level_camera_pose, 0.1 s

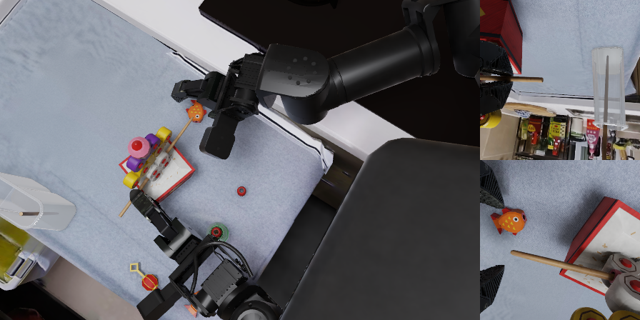R -99 859 316, -47 87 15, -83 -50 26, 71. L -199 805 120, -67 34 66, -29 -94 19, 5. Camera 926, 0 97 22, 100 0 0
R475715329453587515417450526071 L450701280433534566471406519005

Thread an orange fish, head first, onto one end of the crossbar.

R474715333473596503406473521071 L450701280433534566471406519000
